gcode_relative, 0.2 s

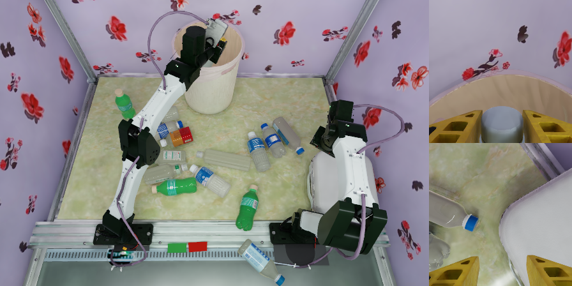R 260 -396 172, 34 -25 -91, -58 -81 1, 37. L 598 -23 348, 88 -44 -16, -47 -84 -28, 30. Camera -165 0 946, 49 -1 -87, -1 -100 1

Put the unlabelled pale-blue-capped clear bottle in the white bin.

T1 G91 G1 X0.0 Y0.0 Z0.0 A0.0 B0.0 C0.0 S36.3
T2 G91 G1 X7.2 Y13.2 Z-14.8 A-4.5 B4.4 C5.2 S0.0
